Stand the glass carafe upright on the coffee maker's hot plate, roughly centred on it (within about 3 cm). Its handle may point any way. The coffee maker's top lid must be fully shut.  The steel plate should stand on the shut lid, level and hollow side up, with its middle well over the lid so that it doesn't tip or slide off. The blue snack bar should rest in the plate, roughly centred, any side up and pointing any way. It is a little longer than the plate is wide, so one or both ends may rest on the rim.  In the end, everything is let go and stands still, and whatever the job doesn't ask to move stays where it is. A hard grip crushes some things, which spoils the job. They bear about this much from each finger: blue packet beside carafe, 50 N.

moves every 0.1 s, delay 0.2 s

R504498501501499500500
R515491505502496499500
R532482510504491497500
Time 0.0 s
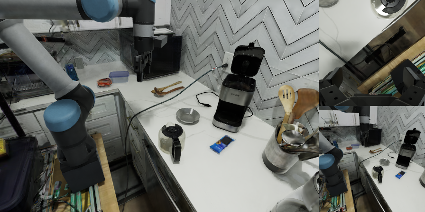C534 R485567402496600499475498403085

R553471517507485495500
R575460523510479493500
R597451530512472490500
R616445535514467487500
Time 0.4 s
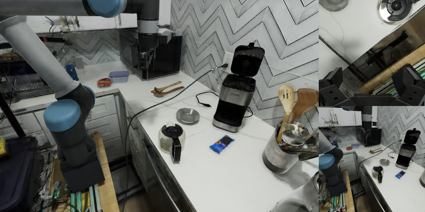C534 R489564403497600501480500402085

R594457528511473489500
R605456530511470487500
R616457533511467485500
R594467526509474488500
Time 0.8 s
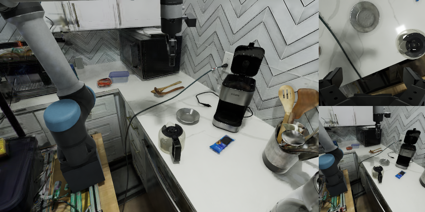C534 R515551412505599513506512401085

R608466530509470485500
R618467532509467482500
R596475525507473485500
R606476527508470482500
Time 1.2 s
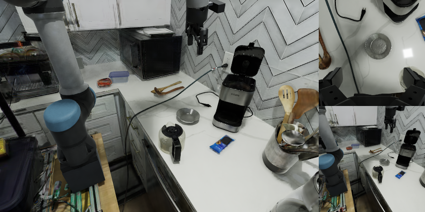C534 R540541419512597523532518407085

R610479528508468480500
R617481530508465477500
R617485530507465475500
R609490528506467476500
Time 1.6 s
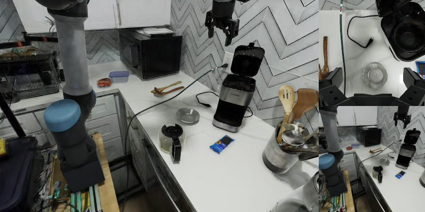C534 R566535426519592533557517420085

R595494524504471478500
R577498519503476481500
R555501513502482486500
R535502508501489491500
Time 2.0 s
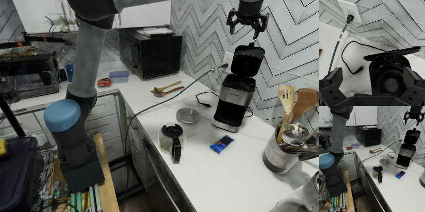C534 R592531434526585545579507439085

R520503504501493495500
R511503502501497498500
R506503501
R503503500
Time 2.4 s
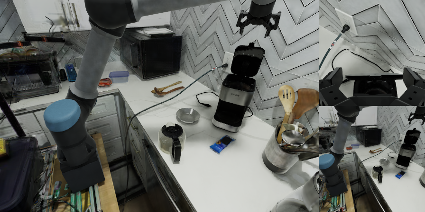C534 R602531436529582549586500449085

R502503500
R501503499
R501502499
hold
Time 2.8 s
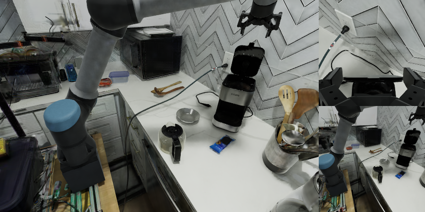C534 R603531437529582550587500450085

hold
hold
hold
hold
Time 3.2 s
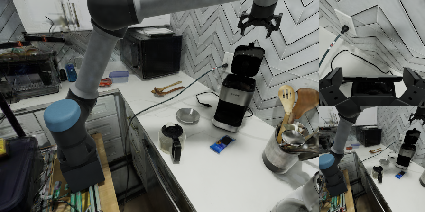C534 R604531436529582550587500450085

R501505503500500500475
R503510506500500500475
R504515509500500500475
R505519511
R506521512499500500488
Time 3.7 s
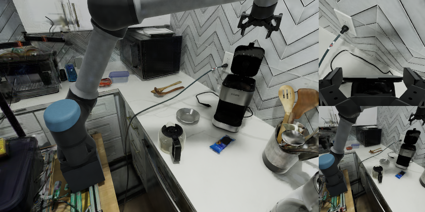C534 R604532437529582550587500450079

R506522512
R506523513
R506523513
R505522511
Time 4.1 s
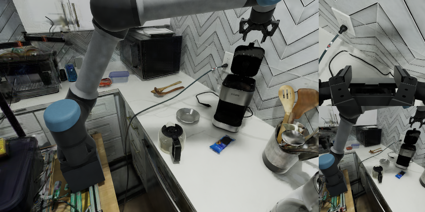C534 R606536439529582550586500450060

R504522509
R500519501
R495516495
R492514489
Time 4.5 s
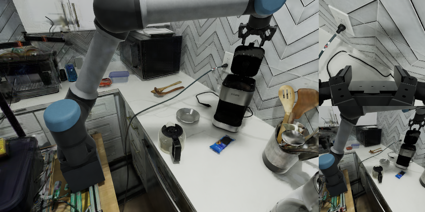C534 R607541441529582549586500450060

R489511485
R488508482
R487507481
R487506480
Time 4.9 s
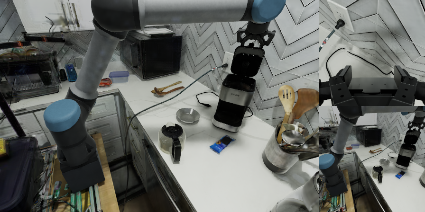C534 R606545439528582549586500450060

R486505480
R487506480
R487507481
R487508481
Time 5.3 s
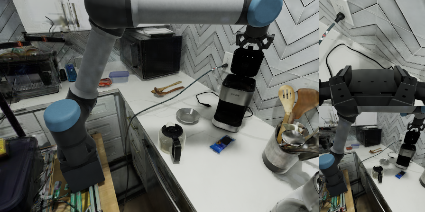C534 R603548435528582549586500450060

R487508482
R487508482
R487509482
R487509482
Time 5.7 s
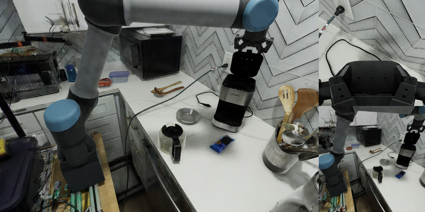C534 R601550430528582549586500450060

R488510482
R489511484
R490512485
R491512487
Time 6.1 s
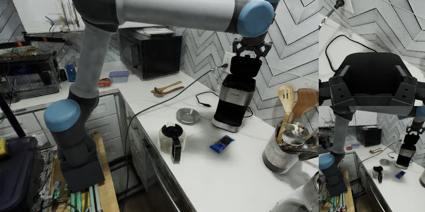C534 R598553426528582549586500450060

R491511488
R492510490
R492508491
R493507492
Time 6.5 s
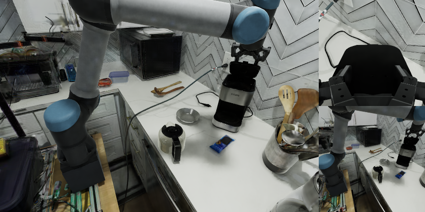C534 R596557422528582549586500450060

R494506492
R494505493
R495503495
R496503495
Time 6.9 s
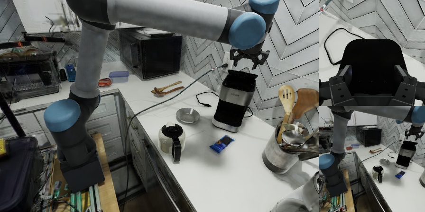C534 R595560420528582549586500450060

R496502496
R496502496
R496502496
R496501497
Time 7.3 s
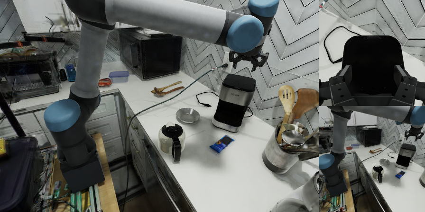C534 R594561419528582549586500450060

R495495495
R494489493
R495487493
R495489495
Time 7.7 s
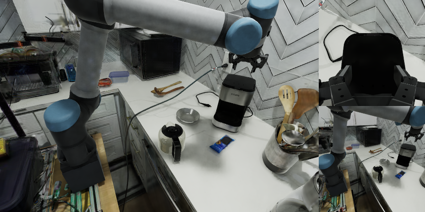C534 R593562418528582549586500450060

R496491497
R498493498
R498494499
R499495500
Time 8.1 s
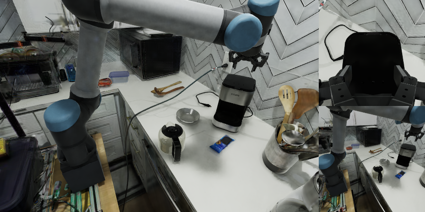C534 R592560416528582549586500450060

R499496500
R499497500
R500498500
hold
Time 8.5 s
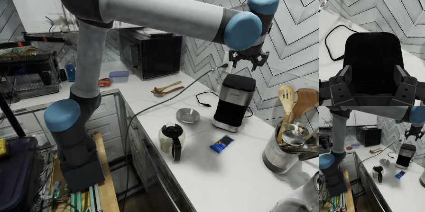C534 R592559416529582549586500450060

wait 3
R499503498
R497507492499498501500
R494514482498496501500
R489523469497494502500
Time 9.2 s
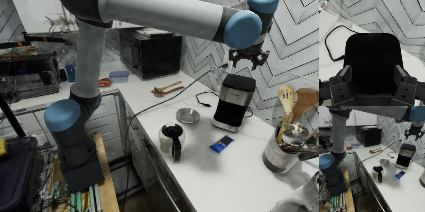C534 R592559416529582549587500450060

R483532457496492502500
R476540445495490503500
R468547436495488504500
R460552429495485505500
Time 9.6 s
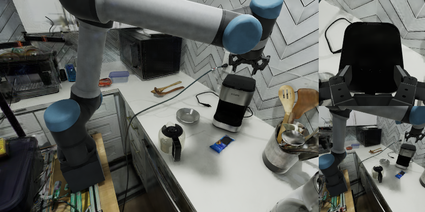C534 R591562411526583549588500453060

R452556424496483505500
R444558422498481505500
R436559422500480505500
R428558425502479505500
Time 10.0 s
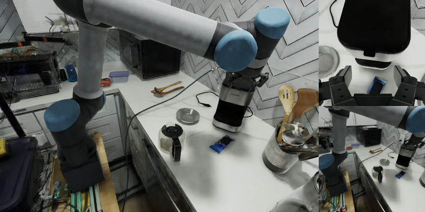C534 R582575393517586548593501464060

R422556430504478504500
R418553436506478503500
R415549444508478502500
R414545452511479501500
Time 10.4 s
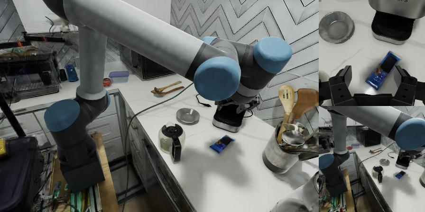C534 R566589374506586550598504481060

R415540460512480500500
R418535468513482499500
R423530475514484498500
R430525481514486497500
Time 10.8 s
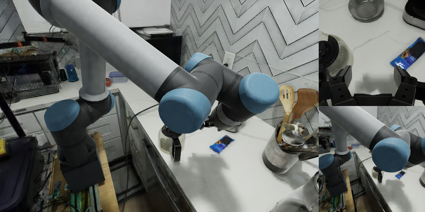C534 R549598362496583556600506497060

R438520487513487497500
R447516491512489497500
R458512495510492497500
R469508497507494498500
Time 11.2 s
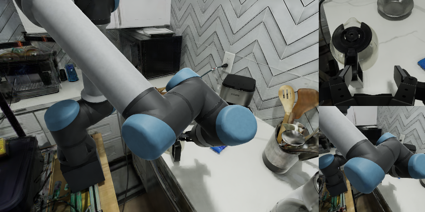C534 R531605356490576564599504511060

R480505499505496499500
R488503500503498499500
R493502501
R496502501
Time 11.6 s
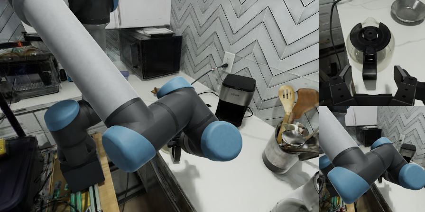C534 R521608354487571569598500518060

R497502501
R498501501
R498501501
hold
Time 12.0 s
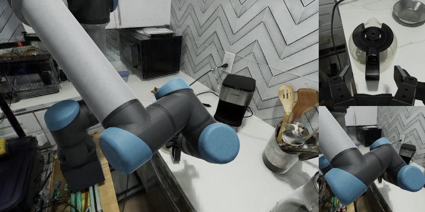C534 R520608354487571569598500519060

hold
hold
hold
hold
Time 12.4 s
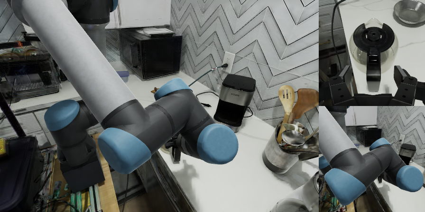C534 R520608354487571570598500519060

R500504504500500500490
R500508508500500500490
R499512512500500500490
R498515515
R498517517
R498518518
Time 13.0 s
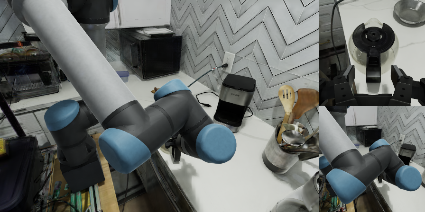C534 R520610356487571569598500519051

R498519519
R498519519
R498516516
R498513513
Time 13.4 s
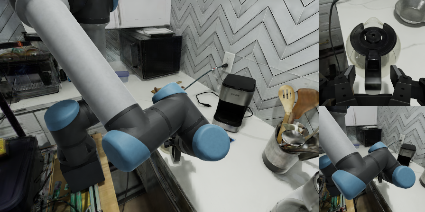C534 R519613359487571569598499519050

R498510510
R498509508
R499507506500501501460
R499506505500501501460
